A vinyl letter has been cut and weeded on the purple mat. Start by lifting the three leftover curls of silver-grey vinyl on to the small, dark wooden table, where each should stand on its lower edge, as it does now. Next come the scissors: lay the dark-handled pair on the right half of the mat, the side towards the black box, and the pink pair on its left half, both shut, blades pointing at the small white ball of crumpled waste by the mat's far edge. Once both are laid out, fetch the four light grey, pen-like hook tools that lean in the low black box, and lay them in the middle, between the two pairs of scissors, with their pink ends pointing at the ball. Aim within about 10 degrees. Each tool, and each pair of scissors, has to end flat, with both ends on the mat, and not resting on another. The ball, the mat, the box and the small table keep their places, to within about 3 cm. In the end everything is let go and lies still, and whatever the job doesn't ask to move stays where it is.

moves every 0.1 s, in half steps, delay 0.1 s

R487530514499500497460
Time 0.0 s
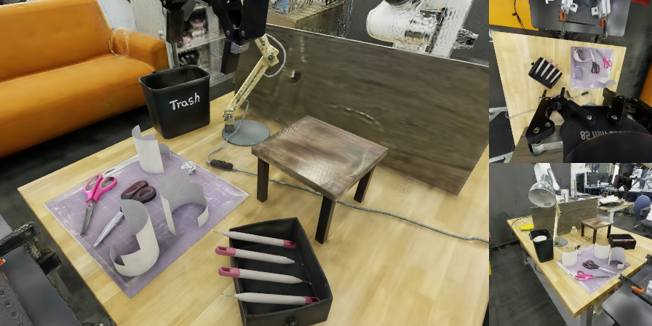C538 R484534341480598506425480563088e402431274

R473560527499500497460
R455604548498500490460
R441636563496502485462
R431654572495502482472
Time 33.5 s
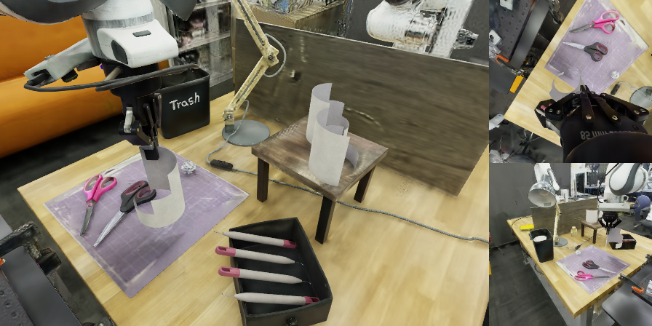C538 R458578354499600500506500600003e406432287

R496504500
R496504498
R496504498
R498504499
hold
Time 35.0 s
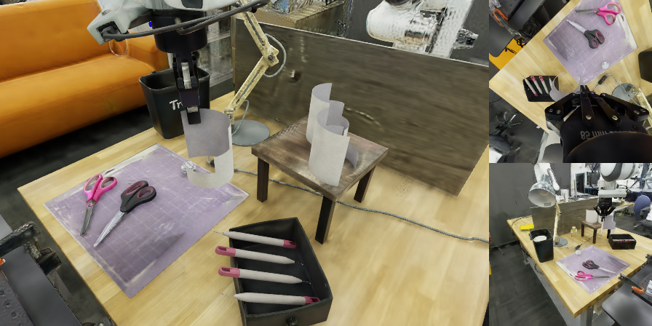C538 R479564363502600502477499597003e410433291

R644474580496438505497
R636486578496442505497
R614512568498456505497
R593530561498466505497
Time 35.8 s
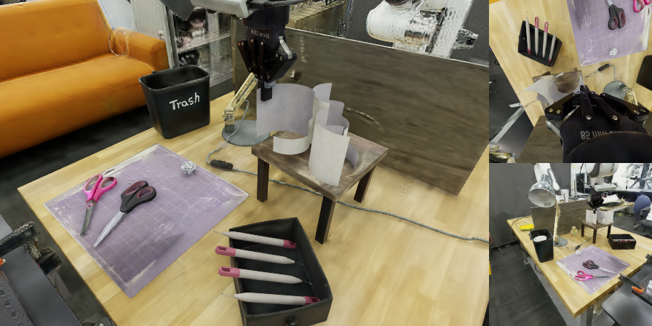C538 R508562376501600498442502581003e423443309

R512528523505496502497
R513516521506496501497
R513510521508496501497
R513508521508496501497
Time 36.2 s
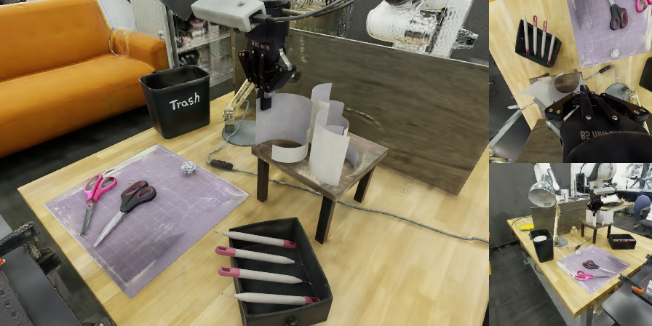C538 R508566376500600497441503581003e425445311

R513508521506496501497
R511508520506496501497
R510510517506496501497
R508508512
R506506507
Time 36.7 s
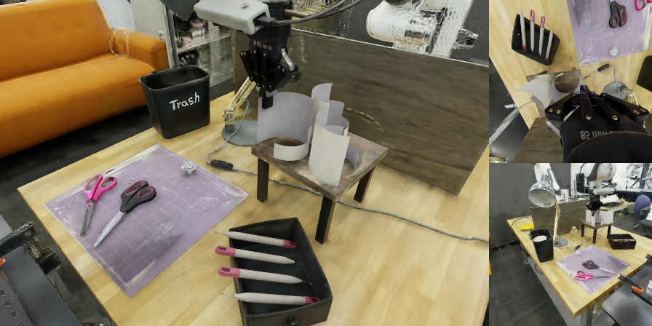C538 R509567378500600500440500580003e426446311

hold
hold
hold
R496498498
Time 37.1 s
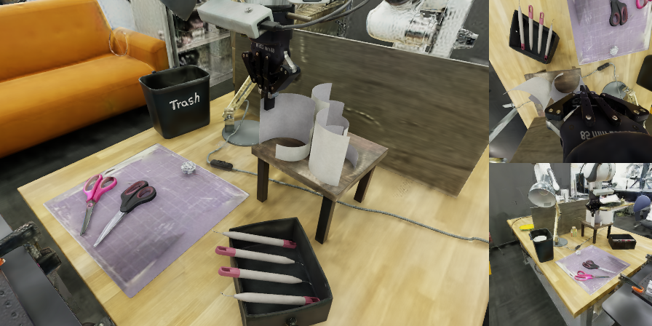C538 R509567379500600500439500580003e427447312

R497498497
R497498497
R497498497
R497498497
R497498497
R497498497
R497498497
R497498497
R497498497
R497498497
R497498497
R497498497
R497498497500500500521
R497498497500500500521
R498498499500500500519
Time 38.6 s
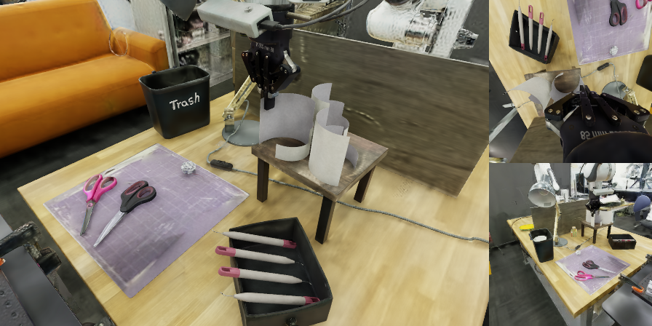C538 R509567379500600500439499580009e427446312

R498498499500500500509
R500476500
R500454500
R490432498
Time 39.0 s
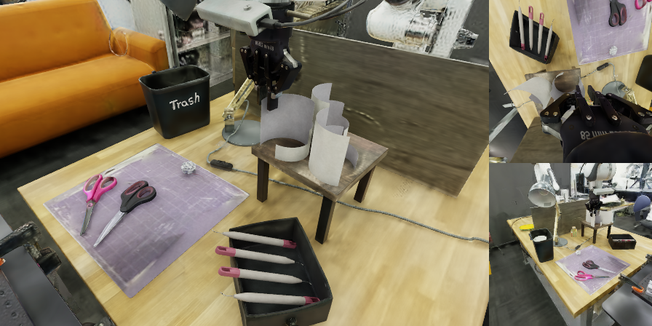C538 R509566379500600501440499580024e426446311

R480416495
R445434491495492502529
R414456488493486501529
R370502482493472501525
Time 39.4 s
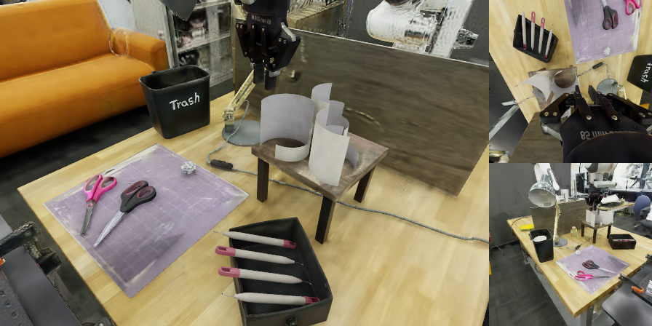C538 R506556380500600503438497578032e422442307

R341534479494458499515
R326560477495448498505
R326572477497444497500
R331580475500442496500
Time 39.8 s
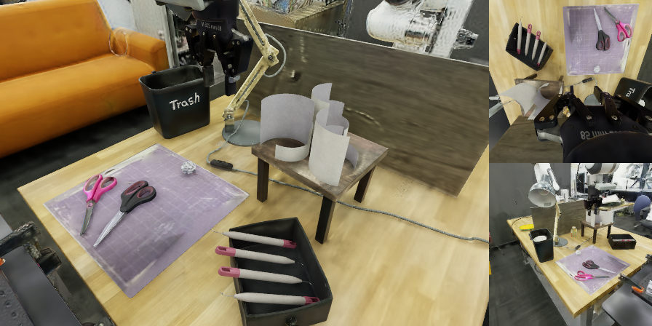C538 R483560379498600500424498565052e415437301

R338582476500440496500
R344584476500440496500
R346584482500438496500
R349586485502438496500
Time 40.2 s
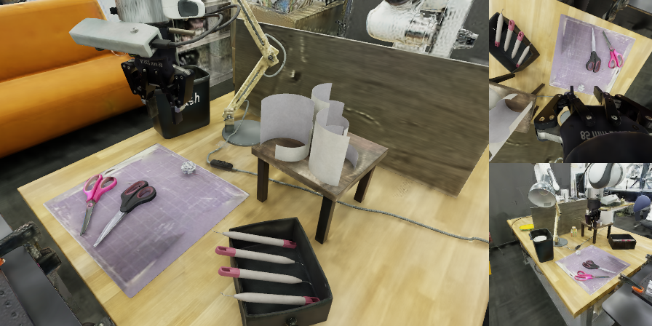C538 R457574376498600499408498540052e409435299

R352590489502438496500
R355592490502440496500
R358598494502440496500
R372596498502450496500
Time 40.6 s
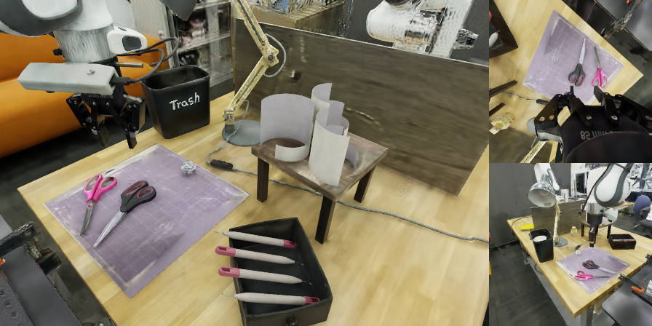C538 R432587373499600499401499510052e405436302

R385594501501460498500
R410580506500474500500
R428566509500484500500
R459544514501494498500
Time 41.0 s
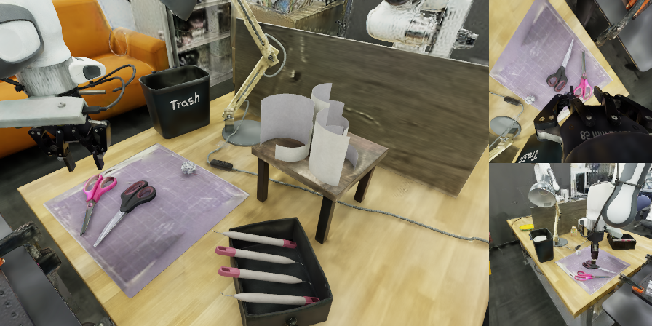C538 R415599370499600499401499490052e403439310

R477528516
R493516516
R502510516
R503510517
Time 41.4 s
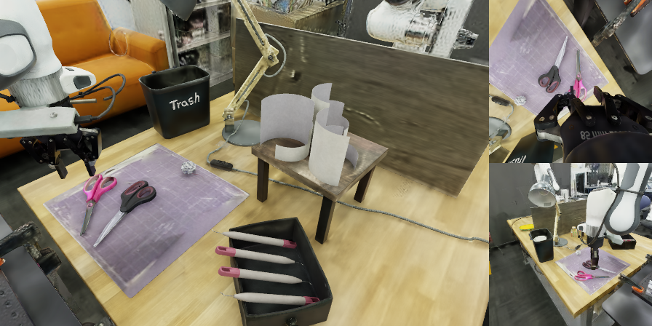C538 R410602370499600499401499487052e402441314

R502510516
R500510515
R499508513
R500506511
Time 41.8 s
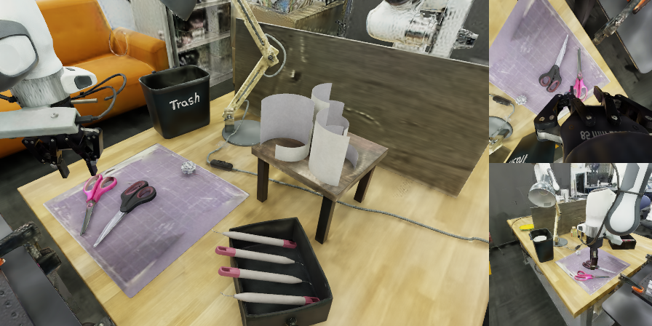C538 R411603371500600500401500488052e403441315

R499504506
hold
hold
hold
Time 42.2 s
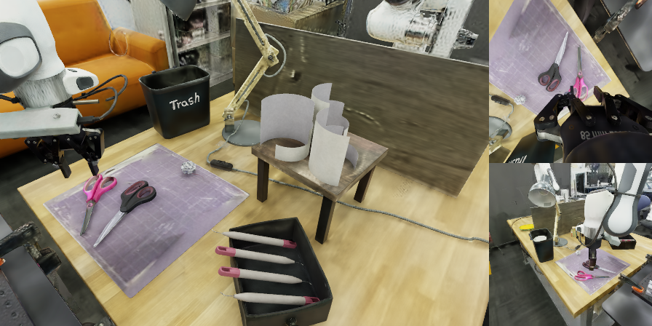C538 R410604373500600500401500488052e403442316

R501496498
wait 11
R500500496
R500500496
R500500496
R500500496
hold
hold
hold
